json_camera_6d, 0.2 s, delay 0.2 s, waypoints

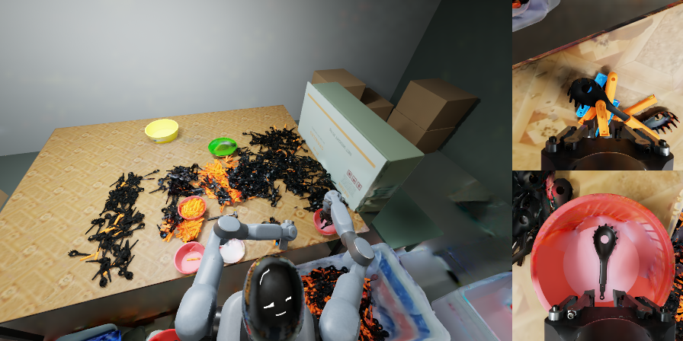R 443 353 1410, 5 66 75, 59 59 -55, 24. L 136 412 1382, -9 32 94, -98 -18 -3, 23. Camera 1310, 3 -70 -71
{"right": {"position": [0.443, 0.353, 1.410], "rotation": [0.806, -0.468, 0.363, 0.591, 0.587, -0.554], "gripper": 0.024}, "left": {"position": [0.136, 0.412, 1.382], "rotation": [-0.162, 0.930, -0.329, -0.983, -0.181, -0.030], "gripper": 0.023}}

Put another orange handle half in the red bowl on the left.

{"right": {"position": [0.443, 0.344, 1.402], "rotation": [0.805, -0.466, 0.366, 0.592, 0.589, -0.551], "gripper": 0.024}, "left": {"position": [0.136, 0.415, 1.391], "rotation": [-0.161, 0.931, -0.328, -0.983, -0.181, -0.030], "gripper": 0.024}}
